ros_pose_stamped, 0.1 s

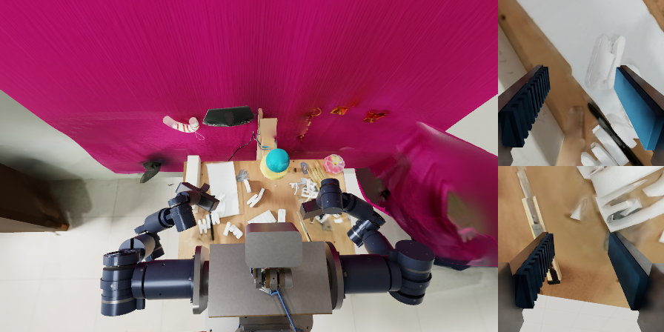R 224 -256 77, -20 -5 -98, 25 -97 0, 38. L 332 217 112, 32 -20 -93, -52 -85 1, 44. Camera 19 52 1276, 36 -1 -93, -3 -100 1
right_pose: {position: {x: 0.2240, y: -0.2562, z: 0.0774}, orientation: {x: 0.986, y: 0.127, z: -0.104, w: 0.012}}
right_gripper: {position: 0.0384}
left_pose: {position: {x: 0.3324, y: 0.2168, z: 0.1116}, orientation: {x: 0.945, y: -0.264, z: 0.182, w: 0.055}}
left_gripper: {position: 0.0441}

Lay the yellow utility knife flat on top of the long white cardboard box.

right_pose: {position: {x: 0.2109, y: -0.2165, z: 0.0566}, orientation: {x: 0.974, y: 0.160, z: -0.157, w: 0.023}}
right_gripper: {position: 0.0383}
left_pose: {position: {x: 0.3191, y: 0.1548, z: 0.1099}, orientation: {x: 0.917, y: -0.337, z: 0.199, w: 0.076}}
left_gripper: {position: 0.0444}
